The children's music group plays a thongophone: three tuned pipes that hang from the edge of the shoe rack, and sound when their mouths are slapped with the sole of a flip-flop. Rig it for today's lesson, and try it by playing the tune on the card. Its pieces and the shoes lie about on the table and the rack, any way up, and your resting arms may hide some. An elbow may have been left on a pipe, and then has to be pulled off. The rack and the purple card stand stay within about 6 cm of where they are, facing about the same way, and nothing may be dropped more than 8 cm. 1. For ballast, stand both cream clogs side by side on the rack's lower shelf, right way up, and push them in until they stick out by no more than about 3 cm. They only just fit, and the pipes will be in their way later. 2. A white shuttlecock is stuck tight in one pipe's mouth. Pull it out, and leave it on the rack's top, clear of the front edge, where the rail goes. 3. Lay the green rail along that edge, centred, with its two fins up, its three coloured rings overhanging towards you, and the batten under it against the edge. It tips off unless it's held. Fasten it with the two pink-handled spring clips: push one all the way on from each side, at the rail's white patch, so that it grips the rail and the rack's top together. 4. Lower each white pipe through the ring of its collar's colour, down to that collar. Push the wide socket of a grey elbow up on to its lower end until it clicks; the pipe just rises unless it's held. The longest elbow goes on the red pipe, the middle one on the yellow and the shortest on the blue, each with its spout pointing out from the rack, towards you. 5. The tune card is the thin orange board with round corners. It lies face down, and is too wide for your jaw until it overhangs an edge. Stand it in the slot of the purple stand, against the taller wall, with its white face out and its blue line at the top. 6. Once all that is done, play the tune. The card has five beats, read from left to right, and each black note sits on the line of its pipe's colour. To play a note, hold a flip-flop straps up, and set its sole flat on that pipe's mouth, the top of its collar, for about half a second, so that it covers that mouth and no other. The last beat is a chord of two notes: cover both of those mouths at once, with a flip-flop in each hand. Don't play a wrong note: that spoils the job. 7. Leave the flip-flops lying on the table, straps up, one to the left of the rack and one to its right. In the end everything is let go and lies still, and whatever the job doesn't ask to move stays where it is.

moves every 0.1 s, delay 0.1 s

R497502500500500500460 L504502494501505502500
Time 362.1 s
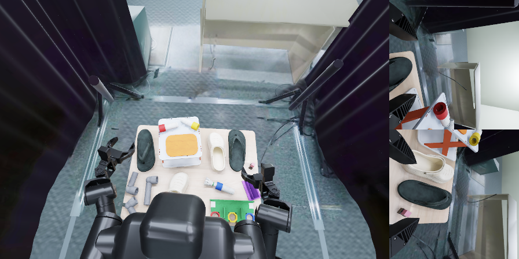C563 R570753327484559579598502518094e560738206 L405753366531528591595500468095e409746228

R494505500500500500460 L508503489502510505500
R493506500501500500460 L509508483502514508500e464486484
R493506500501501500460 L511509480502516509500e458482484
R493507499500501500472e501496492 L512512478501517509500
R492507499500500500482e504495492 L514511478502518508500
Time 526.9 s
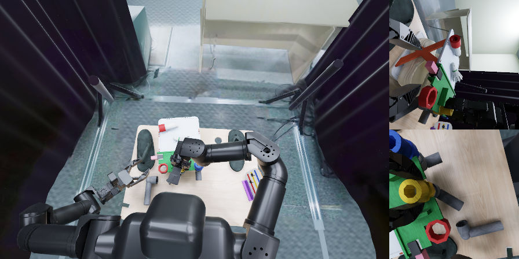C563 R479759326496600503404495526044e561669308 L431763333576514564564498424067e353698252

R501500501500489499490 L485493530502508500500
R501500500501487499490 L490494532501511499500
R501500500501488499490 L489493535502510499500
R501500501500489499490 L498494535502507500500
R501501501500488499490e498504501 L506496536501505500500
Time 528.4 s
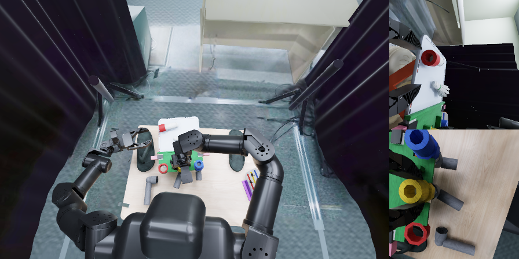C563 R479759327497600502403497474044e557668309 L437756371594508534534500406067e371718275

R500501500501496500490 L503501512
R500500500500497500490 L502501509500501500500
R500500500500498500490 L502502507
R500500501500498500490 L501502507
R500500501500497500490 L501501506499501501500
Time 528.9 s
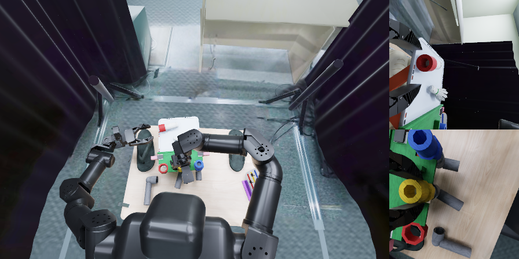C563 R479759326497600502405498469044e557669309 L439755376595507532532501405067e376719280

L501502506
R500500500500498499490 L500502505
R500500500501491499490e496506501 L499503502
R500500500501484499490e493506502 L499503500
R500500501500482499490 L499503500
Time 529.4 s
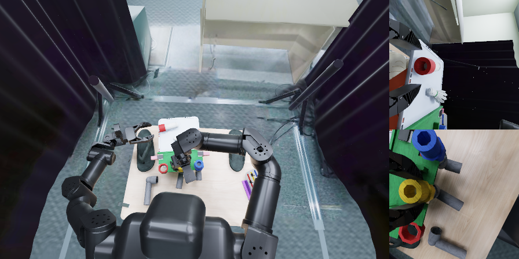C563 R479759326497600502409498458044e555670310 L440755378595507531531501405067e378719282

R500500501500482499490 L499503500
R500500501500489500490 L499503500
L499503500
L499504499
L499502499
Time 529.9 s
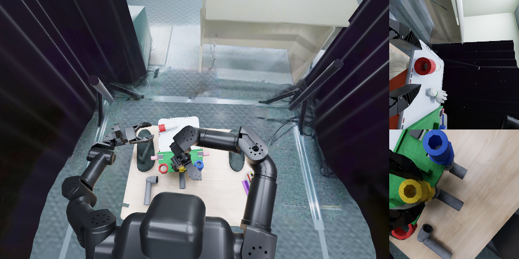C563 R479759326497600501419499442044e552670311 L440755378595508531531501405067e378719282

hold
hold
hold
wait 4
R500500500500501500514 L511502504500501499500
R500500500500501500509 L521504508
